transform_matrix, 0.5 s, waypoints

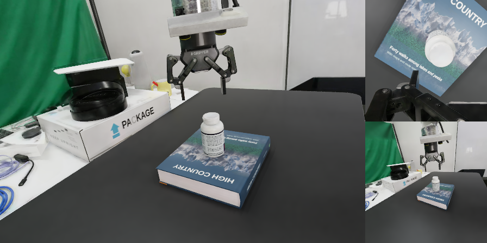R 570 -3 189, 1 -3 -100, 80 60 0, 90. Camera 316 429 354, 55 -73 -40, -83 -55 -13
matrix: -0.596 0.803 0.013 0.570 0.802 0.596 -0.026 -0.003 -0.029 -0.005 -1.000 0.189; gripper: 0.090

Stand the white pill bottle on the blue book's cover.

matrix: -0.579 0.815 -0.004 0.560 0.815 0.579 0.007 0.005 0.008 0.001 -1.000 0.217
